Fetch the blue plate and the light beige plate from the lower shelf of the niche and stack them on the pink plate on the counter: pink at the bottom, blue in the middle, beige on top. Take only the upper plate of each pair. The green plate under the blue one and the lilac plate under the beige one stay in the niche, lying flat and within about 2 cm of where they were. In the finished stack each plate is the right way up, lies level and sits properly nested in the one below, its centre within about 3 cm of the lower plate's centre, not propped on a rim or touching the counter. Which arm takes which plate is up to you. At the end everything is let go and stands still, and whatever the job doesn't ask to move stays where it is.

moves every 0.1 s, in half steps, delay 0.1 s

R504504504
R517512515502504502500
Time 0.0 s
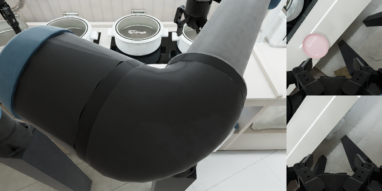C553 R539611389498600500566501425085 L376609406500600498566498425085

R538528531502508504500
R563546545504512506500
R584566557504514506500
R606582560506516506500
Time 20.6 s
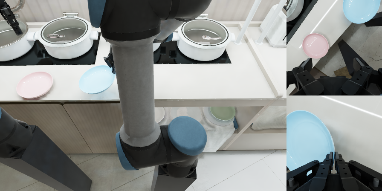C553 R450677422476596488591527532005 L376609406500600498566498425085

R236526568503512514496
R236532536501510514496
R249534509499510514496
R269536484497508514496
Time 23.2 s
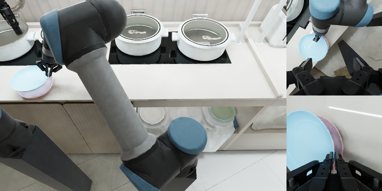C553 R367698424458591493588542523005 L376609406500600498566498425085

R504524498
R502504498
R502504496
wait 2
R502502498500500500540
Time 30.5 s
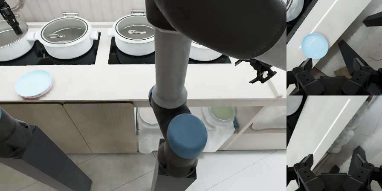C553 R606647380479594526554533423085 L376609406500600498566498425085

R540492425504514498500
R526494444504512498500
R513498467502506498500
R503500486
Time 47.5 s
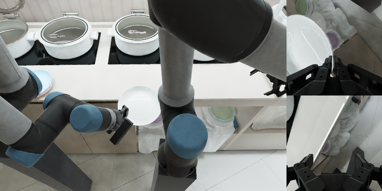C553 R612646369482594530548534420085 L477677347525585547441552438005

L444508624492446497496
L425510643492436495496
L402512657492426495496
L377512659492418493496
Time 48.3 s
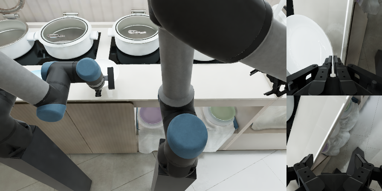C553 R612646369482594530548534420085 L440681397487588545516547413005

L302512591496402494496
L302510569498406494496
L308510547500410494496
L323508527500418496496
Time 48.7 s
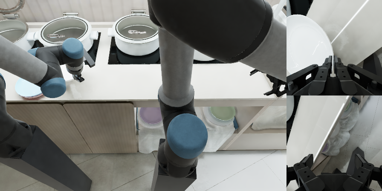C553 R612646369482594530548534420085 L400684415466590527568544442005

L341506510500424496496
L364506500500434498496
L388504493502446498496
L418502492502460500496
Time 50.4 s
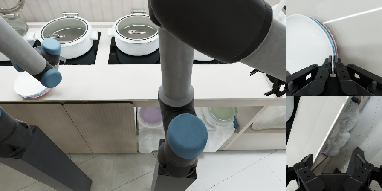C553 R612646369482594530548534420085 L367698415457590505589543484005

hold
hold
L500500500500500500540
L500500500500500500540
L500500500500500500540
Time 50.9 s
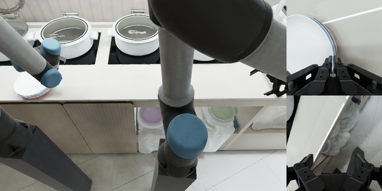C553 R612646369482594530548534420085 L367698415457590505589543485018

L500500500500500500540
L504492500500500500540
L508486499500500500540
L512476499500500500530
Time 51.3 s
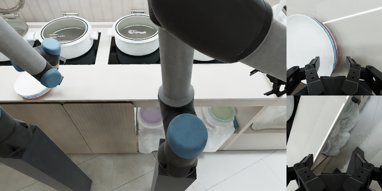C553 R612646369482594530548534420085 L367697415457590505589543484068

L516472499500500500517
L516470501
L512480501
L508490503
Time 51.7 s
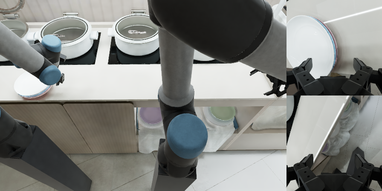C553 R612646369482594530548534420085 L369693414457590505589544484085

L506498502
L504498502
L504498502
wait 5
L504492502
L512468507
L521436512
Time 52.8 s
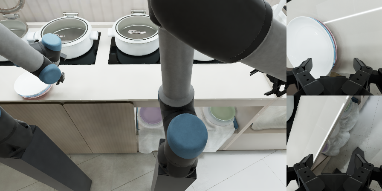C553 R612646369482594530548534420085 L370691415457590505589543484085

L527404512
L525384508
L518374499
L511378493
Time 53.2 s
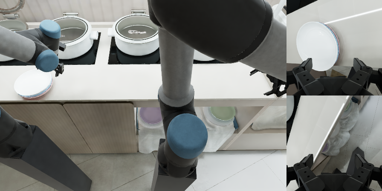C553 R612646369482594530548534420085 L374672416457590505589544484085

L505396488
L501430490
L500468496
L500492500
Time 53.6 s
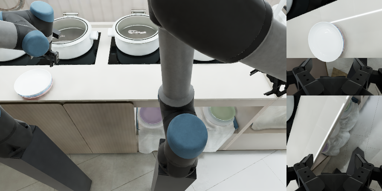C553 R612646369482594530548534420085 L374658414457590505589543484085

hold
hold
hold
hold
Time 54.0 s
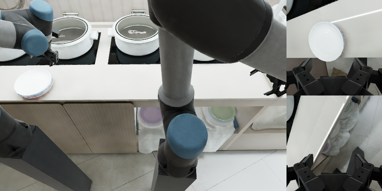C553 R612646369482594530548534420085 L374658414457590505589543484085

hold
hold
hold
hold
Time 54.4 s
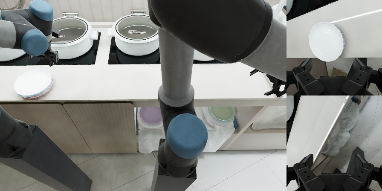C553 R612646369482594530548534420085 L375658414457590505589543484085

hold
hold
hold
hold
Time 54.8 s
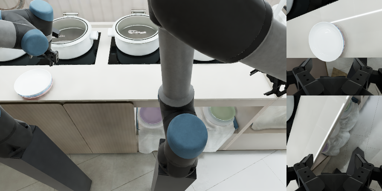C553 R612646369482594530548534420085 L375658414457590505589543484085

done
